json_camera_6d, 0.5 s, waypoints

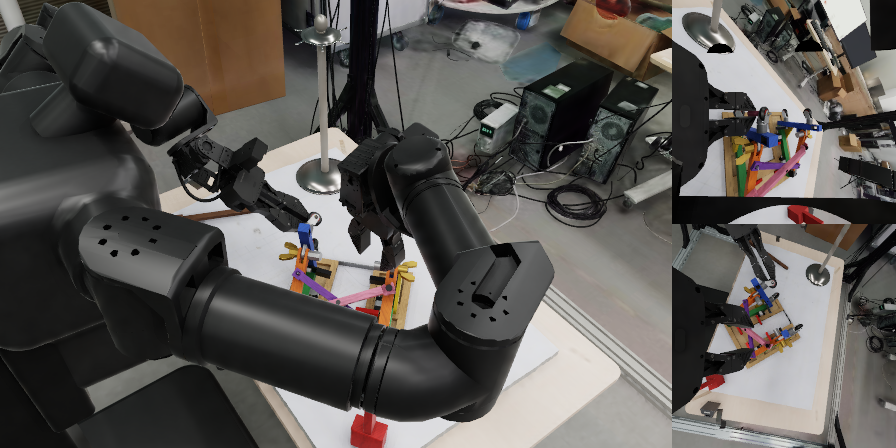R 66 51 989, 2 52 85, 74 57 -37, 42. L -68 -3 1188, 75 47 46, -21 84 -51, 11. Camera 977, 0 -72 -70
{"right": {"position": [0.066, 0.051, 0.989], "rotation": [0.676, -0.636, 0.373, 0.737, 0.568, -0.367], "gripper": 0.042}, "left": {"position": [-0.068, -0.003, 1.188], "rotation": [0.625, -0.285, -0.727, -0.209, 0.836, -0.507], "gripper": 0.011}}

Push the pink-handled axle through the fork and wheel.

{"right": {"position": [0.067, 0.049, 0.988], "rotation": [0.675, -0.640, 0.366, 0.737, 0.569, -0.365], "gripper": 0.044}, "left": {"position": [-0.073, -0.010, 1.181], "rotation": [0.820, -0.124, -0.559, -0.211, 0.842, -0.496], "gripper": 0.000}}
